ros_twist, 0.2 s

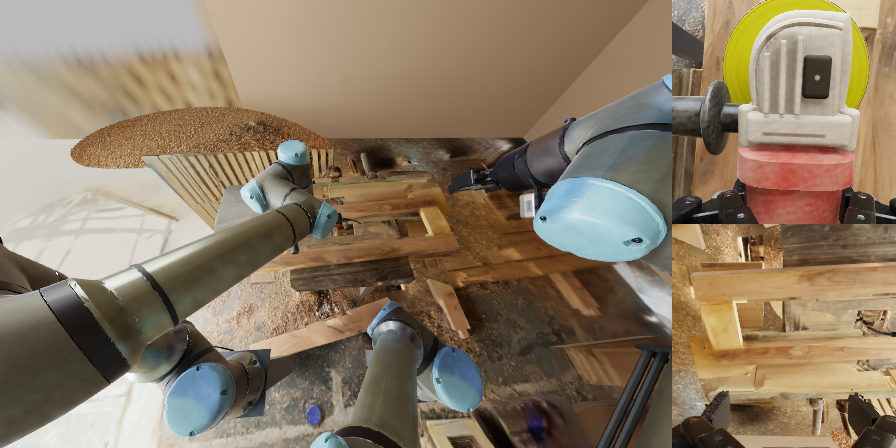R 377 -343 436, 48 -1 -88, -1 100 -2, 88. L 478 78 160, 0 0 -100, 99 17 0, 60. Camera 72 5 768, 54 -5 -84, -6 -100 3

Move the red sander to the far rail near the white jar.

right_twist: {linear: {x: 0.000, y: 0.000, z: 0.000}, angular: {x: 0.00, y: 0.00, z: 0.00}}
right_gripper: {position: 0.088}
left_twist: {linear: {x: 0.173, y: 0.114, z: -0.022}, angular: {x: 0.02, y: -0.02, z: -0.08}}
left_gripper: {position: 0.019}
